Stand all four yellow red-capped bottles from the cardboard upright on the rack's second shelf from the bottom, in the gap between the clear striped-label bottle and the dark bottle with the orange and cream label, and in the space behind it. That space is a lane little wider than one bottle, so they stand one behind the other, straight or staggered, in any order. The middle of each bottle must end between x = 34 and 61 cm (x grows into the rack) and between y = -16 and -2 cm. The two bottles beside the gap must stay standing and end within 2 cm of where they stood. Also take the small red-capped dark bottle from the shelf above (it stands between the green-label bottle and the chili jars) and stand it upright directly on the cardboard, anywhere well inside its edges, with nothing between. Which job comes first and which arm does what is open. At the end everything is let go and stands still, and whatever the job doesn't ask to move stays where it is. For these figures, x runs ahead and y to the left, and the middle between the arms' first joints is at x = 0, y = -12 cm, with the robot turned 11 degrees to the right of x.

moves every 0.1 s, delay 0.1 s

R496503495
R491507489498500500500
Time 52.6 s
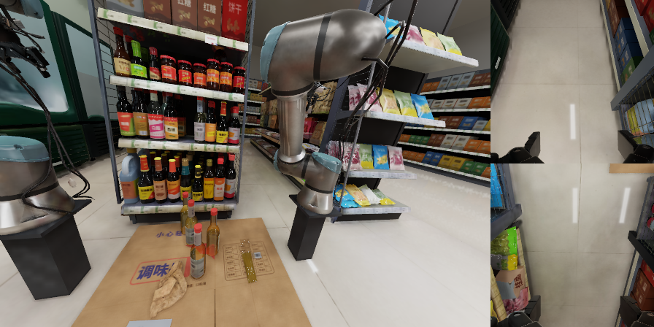C518 R586484484491587548402502479087 L280487415490588547597500522088

R481515476496501500500
R472522464494502499500
R459531449491502499500
R450538437489503498500
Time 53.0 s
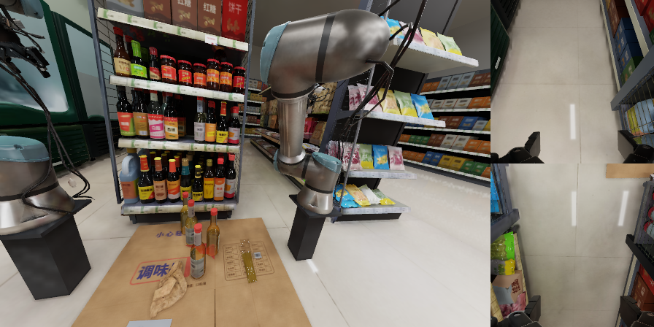C518 R582487479492589545402501479087 L280487415490588547597500522088

R443543429487503498500
R440546423487503498500
R438548420486503498500
R438548419486503498500
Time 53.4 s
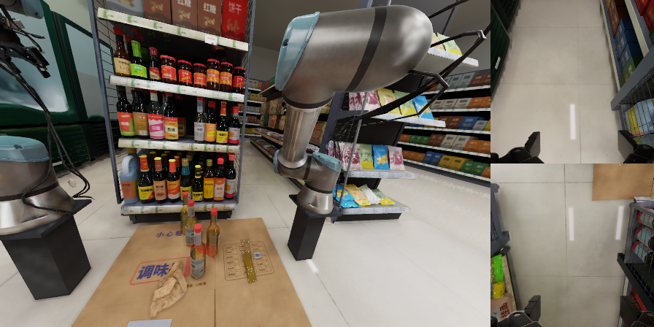C518 R569497463494593536402501482087 L280487415490588547597500522088

R438549418487504498500
R438549418488504498500
R439550420491505498500
R440550422493506498500
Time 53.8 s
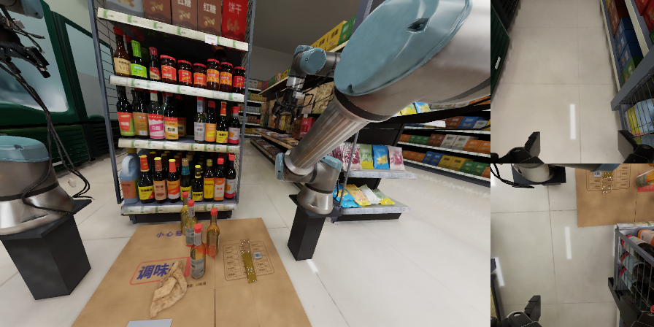C518 R551510441496597524401500485087 L280487415490588547597500522088

R442550426497507497500
R443550429500507497500
R445550432503508497500
R446550434506509497500
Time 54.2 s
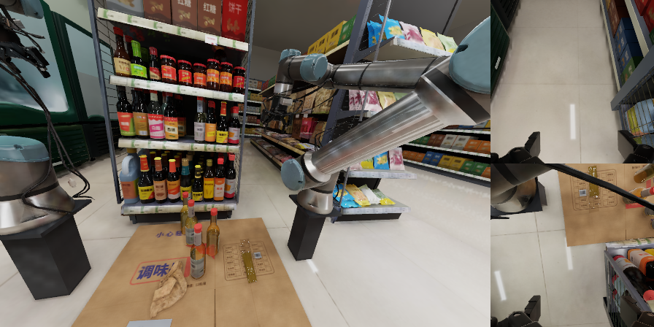C518 R539520426499598522401501490087 L280487415490588547597500522088

R446551435509510497500
R446552436512510497500
R445554436514511497500
R445556436516512497500
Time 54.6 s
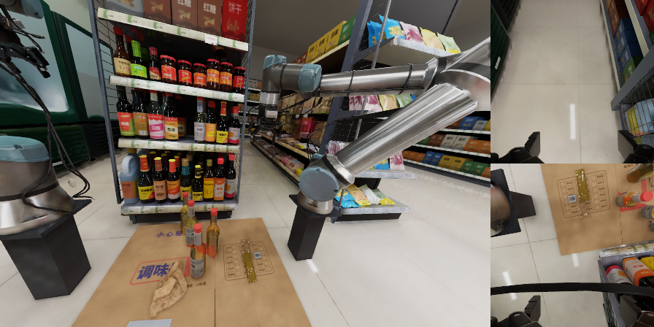C518 R524534409505596529400505499087 L280487415490588547597500522088

R443558434518513497500
R442560432519513496500
R439560430520513496500
R438561429521514496500
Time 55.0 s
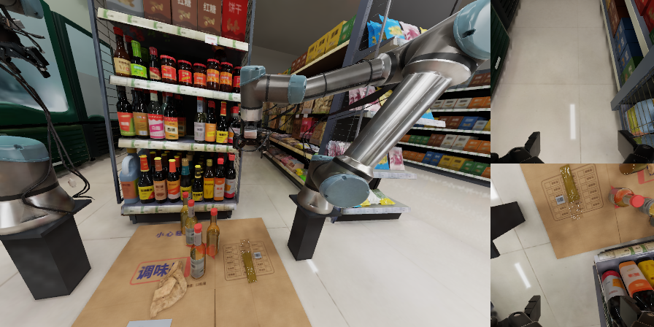C518 R511548393512590541401508511087 L280487415490588547597500522088

R437562428521514496500
R437563428521514496500
R437564428521514496500
R438564428521514496500
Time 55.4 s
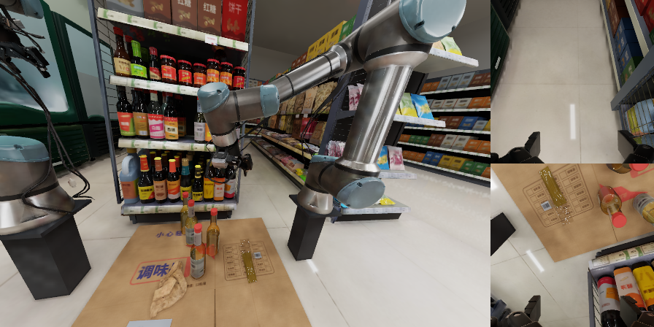C518 R498560378520583552403509523087 L280487415490588547597500522088

R438564428521514496500
R438564428520514496500
R438565428520514496500
R438565429520514496500
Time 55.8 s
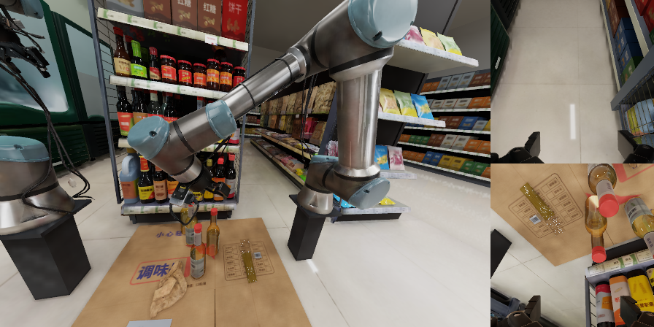C518 R483575361530572562407508536087 L280487415490588547597500522088

R441569432520513496500
R444573435520513495500
R455584448520511495500
R465593459519510494500
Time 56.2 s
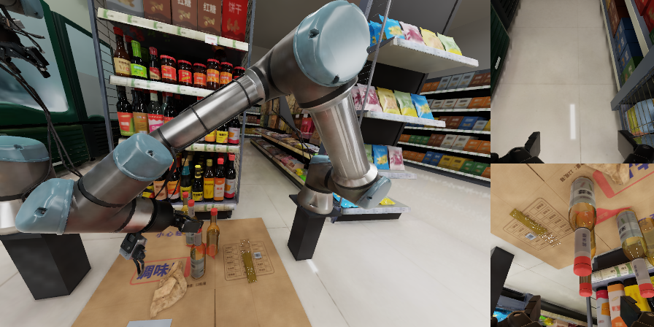C518 R468591345540560570412504547087 L280487415490588547597500522088

R480594477517507494500
R491592490514505494500
R499575499510503495500
R502559504508501496500
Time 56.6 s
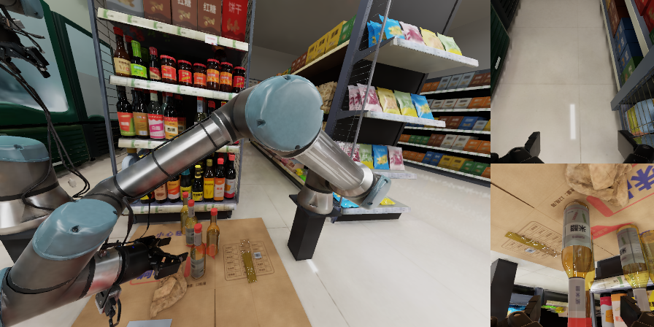C518 R462613338547547574415501553087 L280487415490588547597500522088

R503538504505500498500
R502523503503500499500
R501512501
R500506500
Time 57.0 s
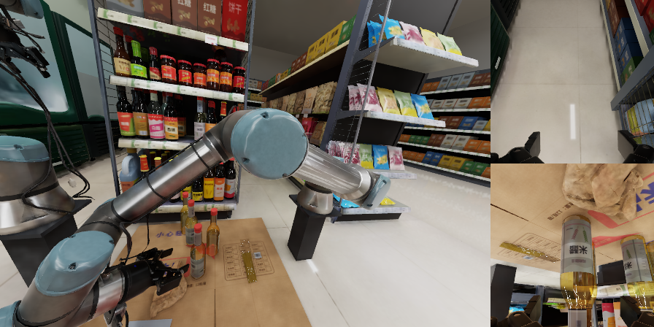C518 R463624339549542576416500554087 L280487415490588547597500522088

R500503500
R500502500
hold
hold
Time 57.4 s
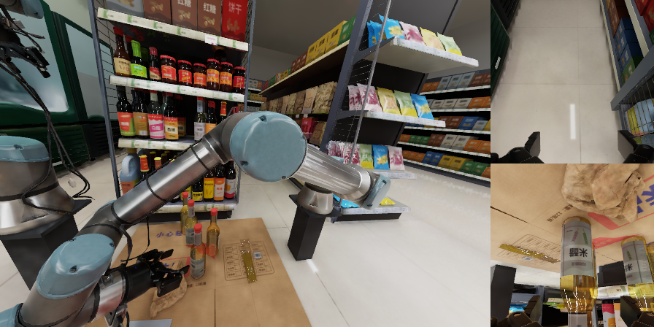C518 R463625339549542576416500554087 L280487415490588547597500522088

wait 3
R501504502
R503508504
R508519512
R513530519
R518535527500500499488
R522538533500500499488
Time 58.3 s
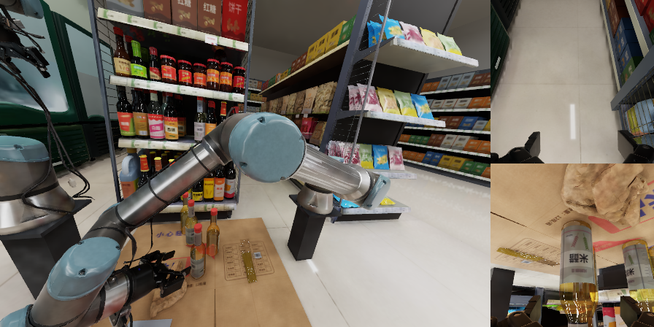C518 R464629341549542576416500554087 L280487415490588547597500522088

R525532537500500499488
R526526539
R523518535500500500493
R519510529
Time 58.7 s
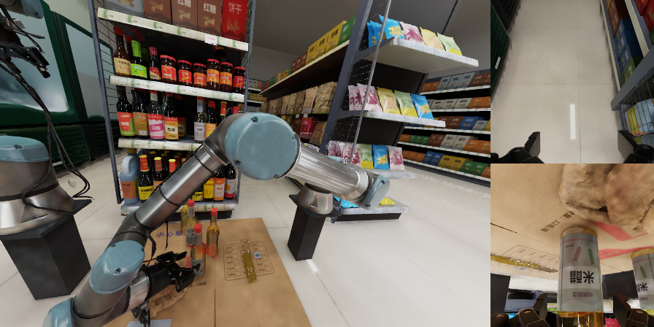C518 R469637349549542577416500554075 L280487415490588547597500522088

R513505520500500500460
R508501513500500500460
R504499508500500500460
R502498504
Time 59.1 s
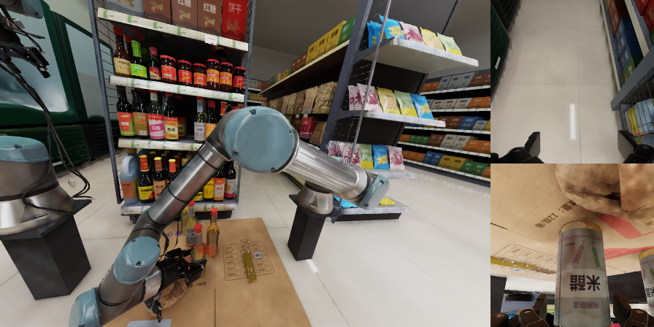C518 R473639354549542577416500554071 L280487415490588547597500522088

R500498503500500500460
R500498501500500500460
R500498501500500500460
R500498501500500500460
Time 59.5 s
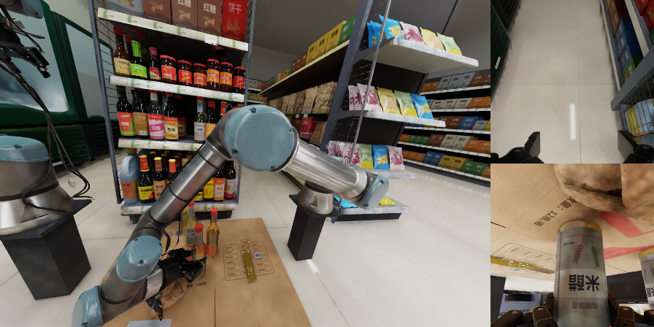C518 R473639355549542577416500554057 L280487415490588547597500522088

hold
hold
hold
hold
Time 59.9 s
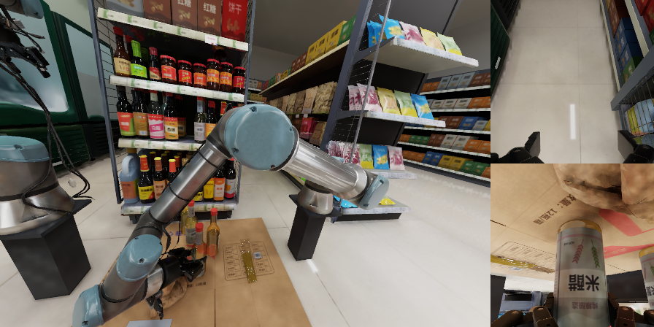C518 R473639355549542577416500554057 L280487415490588547597500522088

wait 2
R500494499499499500490
R500488499498497500490
R499470500495492501490
R498453501493488501490
R494432507490483502490
R490415512488479502490
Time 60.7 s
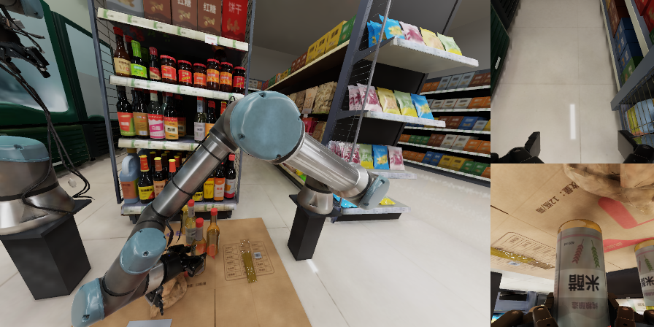C518 R473633356544545578413501549057 L280487415490588547597500522088

R484405522488478502490
R479400530488477502490
R473400540489479502490
R468402548490481502490
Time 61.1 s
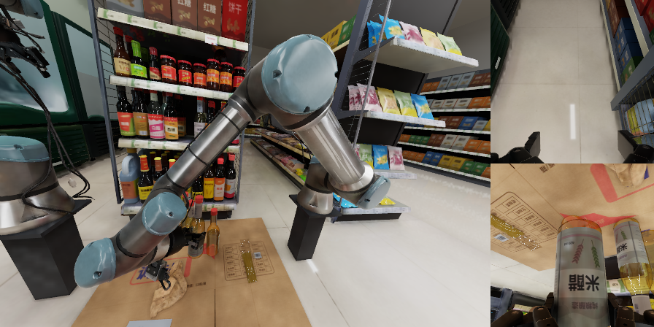C518 R469611360530553579406504533057 L280487415490588547597500522088

R464404553491482502490
R462405556492483502490
R460406557492484502490
R460406558492484502490
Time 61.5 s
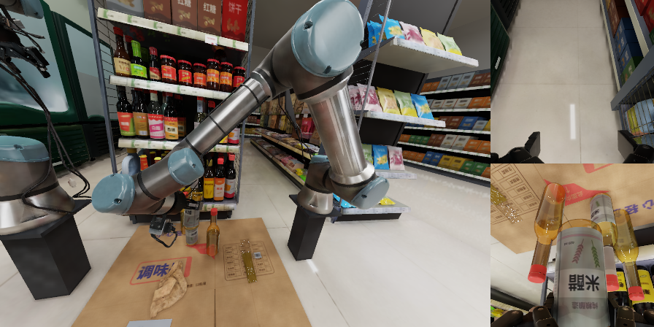C518 R460588372517560578402505517057 L280487415490588547597500522088

R460406558492484502490
R460406559492484502490
R459406559492484502490
R459406559492484502490
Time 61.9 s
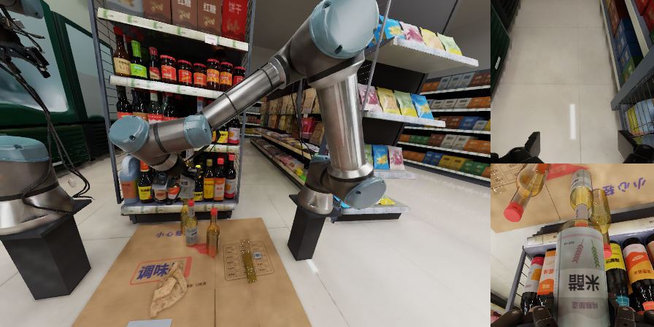C518 R450566385506566575400504504057 L280487415490588547597500522088

R459407558492485502490
R458406557491485502490
R462414552492486502490
R466423547493487502490
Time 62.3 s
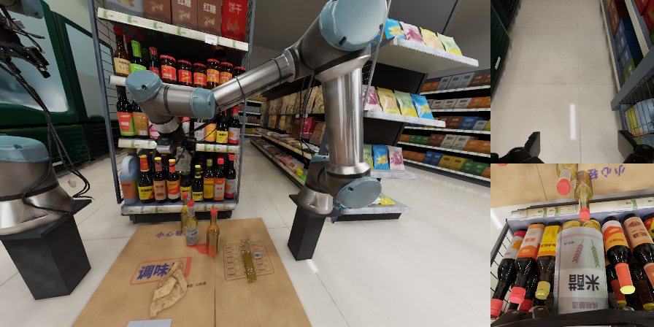C518 R441544399496571570400503491057 L280487415490588547597500522088

R472436539494489502490
R477447532495491502490
R484463522497494502490
R489476514498496501490
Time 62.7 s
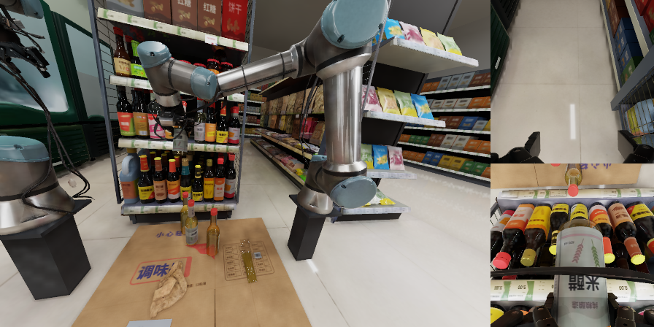C518 R433528409489575565402502481057 L280487415490588547597500522088

R493486507
R496492503
R498496501
R499497501
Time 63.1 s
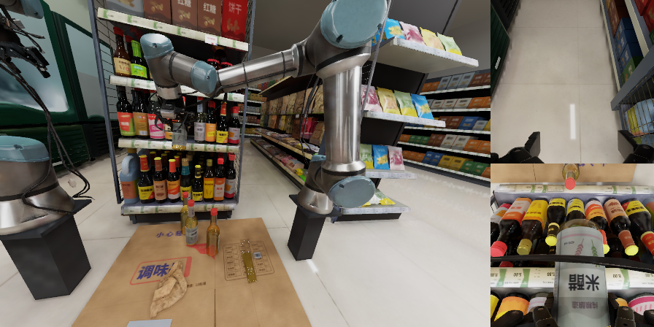C518 R432524411487576564402501479057 L280487415490588547597500522088

R499498500
hold
hold
hold
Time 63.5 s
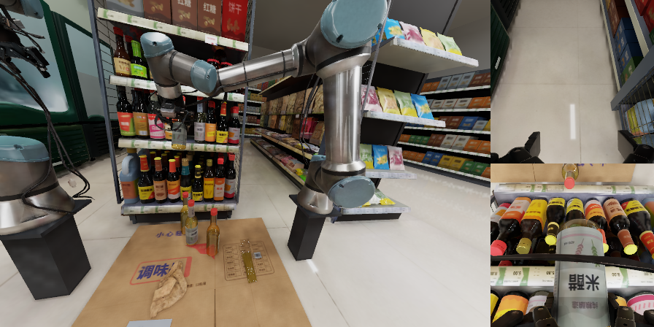C518 R431523411487576564402501479057 L280487415490588547597500522088

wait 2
R499501504
R498500509
R495500521
R492499532
R489499543501500501490
R487499551
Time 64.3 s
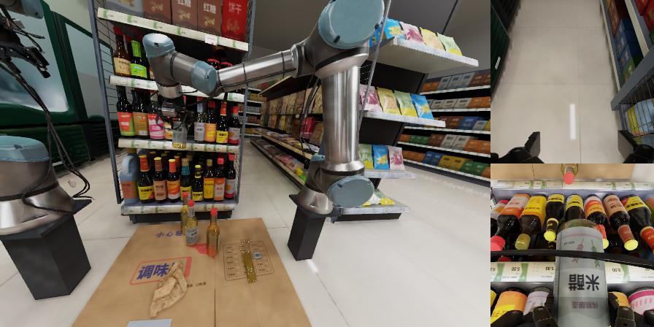C518 R430522417486576564402500479057 L280487415490588547597500522088

R486498552
R487496551
R489489543503500500490
R491482536504500501490
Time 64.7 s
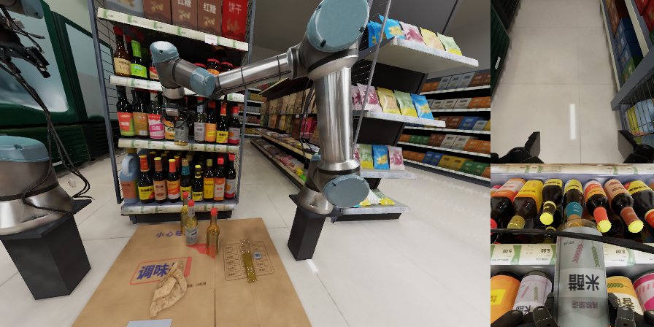C518 R427522427486575565402500479057 L280487415490588547597500522088

R493482530509500502490
R494484528513500502490
R494490527518500503490
R495495528521500504490
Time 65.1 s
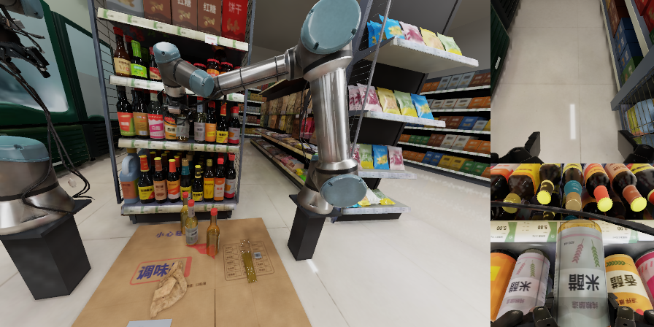C518 R425517435484571569402499479057 L280487415490588547597500522088

R495499527523501504490
R495501526524500504490
R496503523522501504490
R497504520520500504490
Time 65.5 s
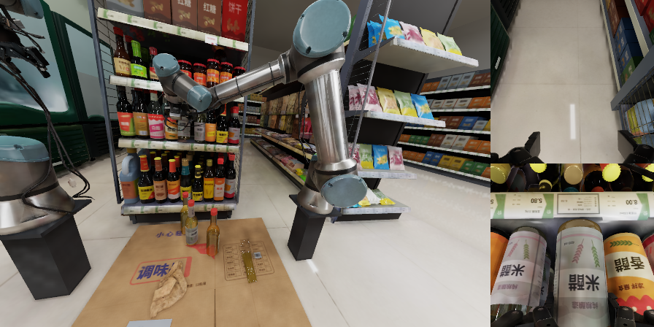C518 R423516443482554582402500479057 L280487415490588547597500522088

R499506515515500503490
R499508511511500502490
R500508507507500501490
R500507504504500500490
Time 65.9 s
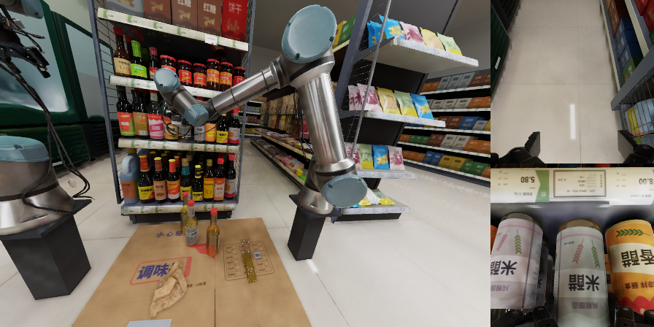C518 R423516446480544588402499479057 L280487415490588547597500522088

R500506502
R501504501
R501504500
R501503500
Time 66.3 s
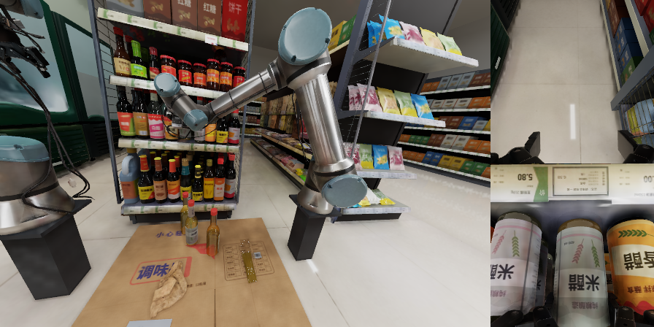C518 R422517447480542589402499478057 L280487415490588547597500522088

R501503500
R500502500
hold
hold
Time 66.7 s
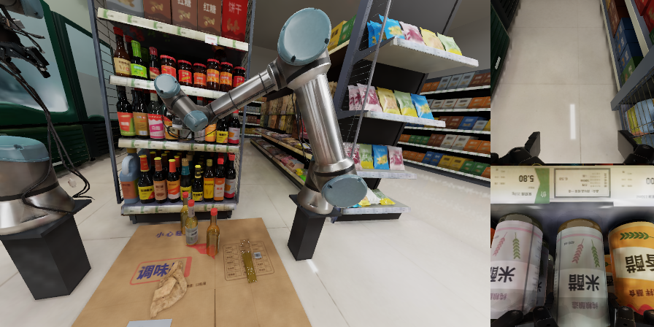C518 R423518447480542589402500479057 L280487415490588547597500522088

hold
hold
hold
R500499499500500500514
R500499499500500500509
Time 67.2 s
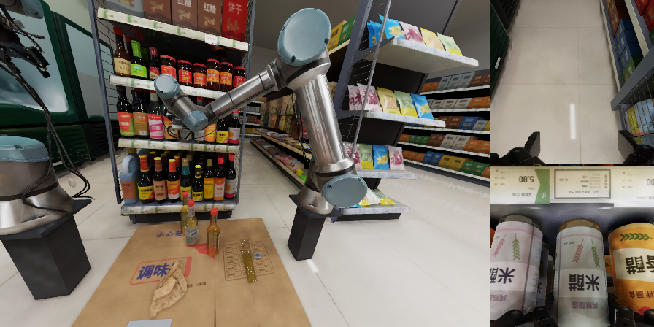C518 R423518447481542589402500479057 L280487415490588547597500522088

R501499495500500500509
R502499490500500500509
R505499477500500501509
R508500464
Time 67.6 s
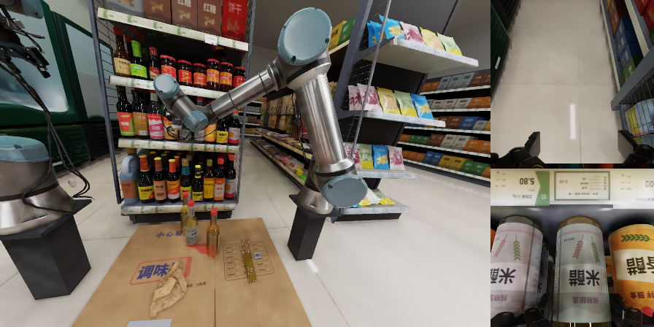C518 R423518446481542589402500479067 L280487415490588547597500522088

R510507456500502500500
R511513452
R511522457500504499460
R510529462500505499460
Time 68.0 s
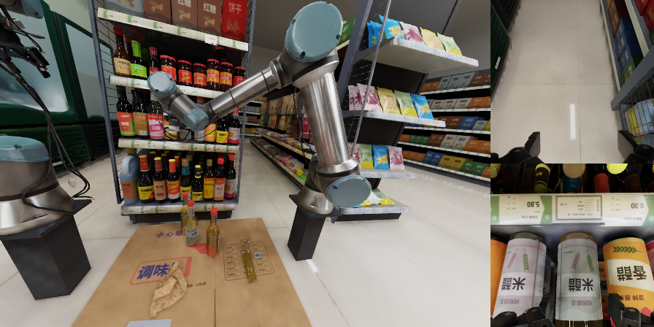C518 R425519436481542589402500480066 L280487415490588547597500522088

R507532475500505499460
R505534487499504499490
R502531501499502499460
R500527511500501500460
